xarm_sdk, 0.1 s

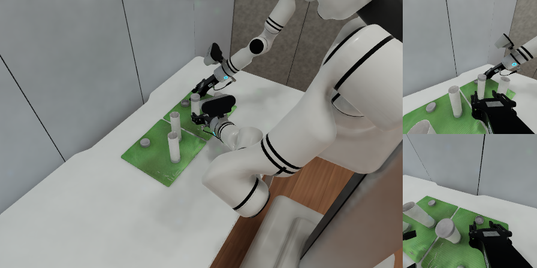R 513 -134 62, 64 29 -72, 41 -91 0, 48. L 398 -15 109, 74 -52 -43, -57 -82 1, 52. Camera 22 571 747, 37 -57 -73, -84 -54 0
right.set_servo_cartesian([513.0, -134.4, 61.8, -179.8, -44.3, 24.1])
right.set_gripper_position(652)
left.set_servo_cartesian([398.0, -14.8, 109.3, 178.4, -64.8, -33.2])
left.set_gripper_position(715)

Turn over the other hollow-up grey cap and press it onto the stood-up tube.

right.set_servo_cartesian([512.6, -134.5, 60.1, -179.7, -44.3, 23.9])
right.set_gripper_position(676)
left.set_servo_cartesian([396.7, -13.2, 108.6, 178.1, -64.6, -32.7])
left.set_gripper_position(724)
